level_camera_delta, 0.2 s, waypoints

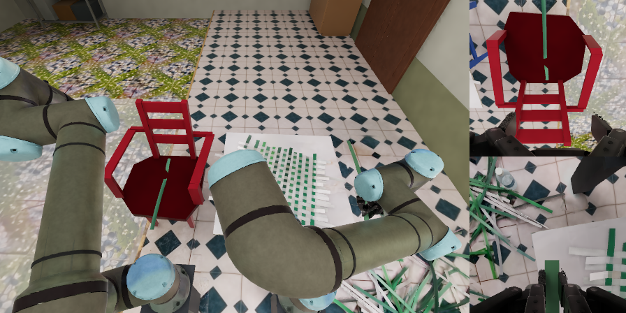R 464 740 344, 1 100 3, -97 0 25, 16. L -450 479 529, 2 87 49, -100 -1 5, 87. Camera 908, -1 77 64, 100 1 0

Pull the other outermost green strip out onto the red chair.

R484499522500496500484 L500500500500500500501
